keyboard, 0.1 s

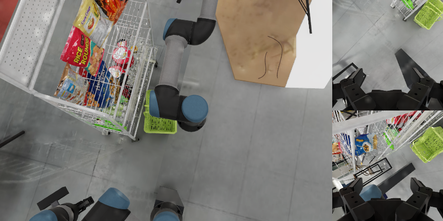R 41 1259 886, -39 52 -76, 60 77 22, 85. L -318 1001 -152, 0 100 0, 84 0 54, 85. Camera 1297, 0 98 21, 100 0 0

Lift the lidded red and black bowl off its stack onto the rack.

R> a4 f2 s3 i4 q1 j1
